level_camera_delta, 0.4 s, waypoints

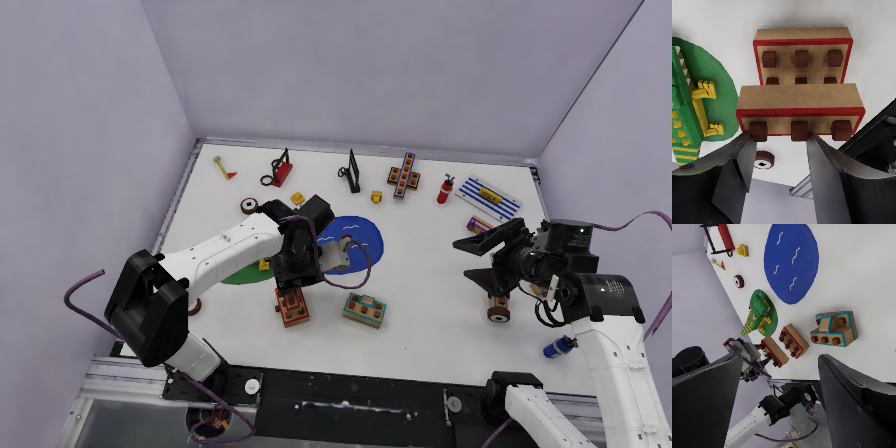R 277 620 344, -36 65 66, 42 75 -51, 63. L -95 762 356, 4 100 7, 26 5 -96, 45. Camera 882, 2 83 56, 100 -3 0

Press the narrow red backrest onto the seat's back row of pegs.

R500500500500500500501 L488523494493494505455
